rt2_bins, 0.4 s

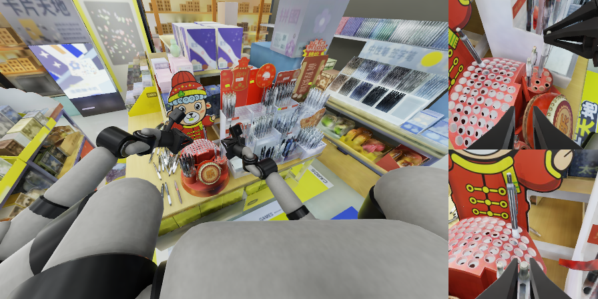R 559 49 237, 75 63 -19, 65 -76 0, 9. L 490 185 303, 57 -60 -56, -73 -68 0, 14. Base. Camera 64 63 676, 71 -3 -71, -2 -100 2

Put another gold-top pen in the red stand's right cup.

0 128 127 119 127 127 128 255 128 128 128 128 128 128 214 128 128 128
